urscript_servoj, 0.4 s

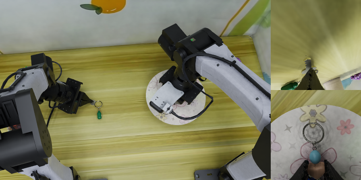R joints 27 94 77 -77 -9 -108, 232 -80 119, -13 11 -98, 72 70 -2, 21. L joints 11 104 55 -47 36 -48, 284 181 16, 3 -60 -80, 86 -40 33, 0. Camera -10 52 834, 36 -3 -93, -8 -100 0
servoj([0.4712, 1.6459, 1.3431, -1.3358, -0.1577, -1.8831]) # right
rq_move(199) # right
servoj([0.1846, 1.8078, 0.9651, -0.8117, 0.6301, -0.8388]) # left
rq_move(255) # left

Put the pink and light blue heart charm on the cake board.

servoj([0.4738, 1.6417, 1.3090, -1.2930, -0.1570, -1.8826]) # right
rq_move(227) # right
servoj([0.1852, 1.8177, 0.9568, -0.8149, 0.5912, -0.8344]) # left
